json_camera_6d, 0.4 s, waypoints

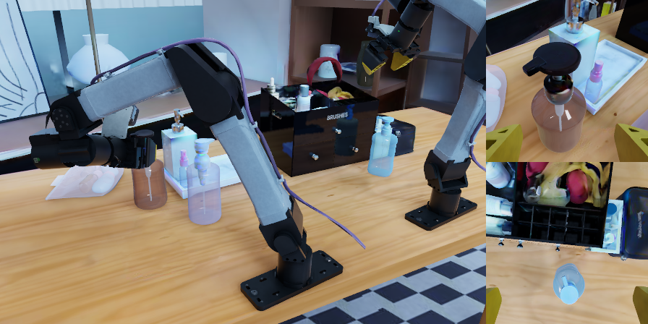R 383 -260 1073, -24 62 74, 85 -23 47, 93. L -240 -25 860, 22 -3 98, 97 7 -21, 63. Camera 503, 0 -91 -41
{"right": {"position": [0.383, -0.260, 1.073], "rotation": [-0.467, -0.747, 0.474, 0.850, -0.232, 0.472], "gripper": 0.093}, "left": {"position": [-0.240, -0.025, 0.860], "rotation": [0.065, -0.997, -0.046, 0.974, 0.073, -0.213], "gripper": 0.063}}

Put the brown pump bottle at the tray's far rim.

{"right": {"position": [0.383, -0.260, 1.073], "rotation": [-0.467, -0.747, 0.474, 0.851, -0.232, 0.472], "gripper": 0.093}, "left": {"position": [-0.250, -0.023, 0.866], "rotation": [0.069, -0.996, -0.058, 0.970, 0.081, -0.231], "gripper": 0.063}}
